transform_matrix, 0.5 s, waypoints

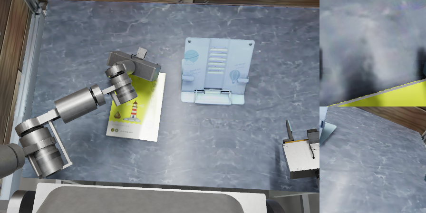R 309 -407 155, 93 1 -36, 14 -94 31, 82. L 545 70 21, 52 -19 -83, -33 -94 1, 82. Camera 62 -11 957, 33 2 -94, 5 -100 0
right matrix: 0.338 0.136 0.931 0.309 0.338 -0.941 0.014 -0.407 0.878 0.310 -0.364 0.155; gripper: 0.082
left matrix: 0.789 -0.328 0.519 0.545 -0.269 -0.945 -0.188 0.070 0.552 0.009 -0.834 0.021; gripper: 0.082

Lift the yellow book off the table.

right matrix: 0.339 0.136 0.931 0.309 0.338 -0.941 0.014 -0.408 0.878 0.310 -0.365 0.155
left matrix: 0.834 -0.294 0.467 0.518 -0.255 -0.956 -0.145 0.071 0.489 0.001 -0.872 0.021
